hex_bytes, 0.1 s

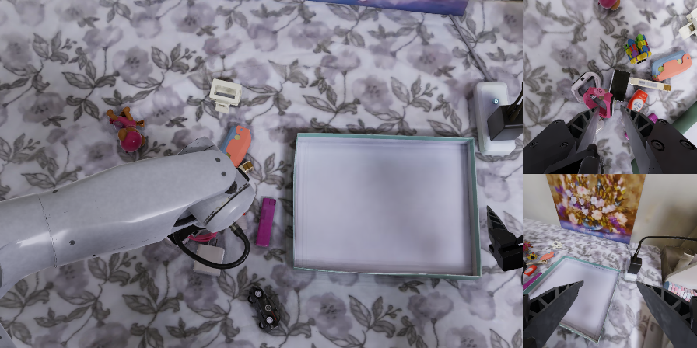R 347 885 254, -20 56 80, 97 -2 26, 78. L -80 1029 273, -9 99 10, 73 0 68, 31. Camera 1091, 0 95 32, 100 0 0

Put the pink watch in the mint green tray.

8008008008008008000007FD8018228008008009E8
